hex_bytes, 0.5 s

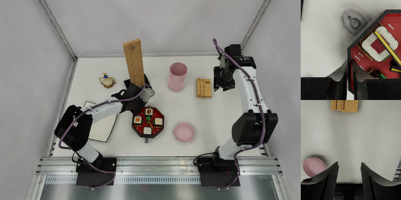R 319 755 489, 2 94 35, 100 -1 -3, 37. L -90 904 446, 36 87 33, 66 1 -75, 5. Camera 970, -3 87 49, 100 3 0

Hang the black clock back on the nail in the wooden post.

8008008008008008009108138047E87FE822803FFF
